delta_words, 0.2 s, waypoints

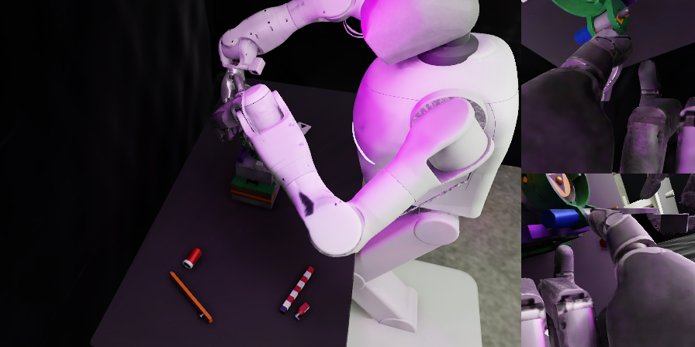R -46 783 988, 50 30 -81, 33 -93 -15, 28, tips -49 -75 200, -46 -110 199, -28 -77 98, -6 -78 91, 12 -85 82. L -68 754 870, 8 97 24, -96 1 27, 15, tips -44 84 194, -43 106 192, -26 79 99, -6 81 93, 13 87 83. Camera 994, 0 72 69, 100 0 0

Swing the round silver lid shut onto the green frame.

R tipaway 0 open 2t500500500i500500500 L left 1 up 3 near 3 tipaway 0 open 2i500500500
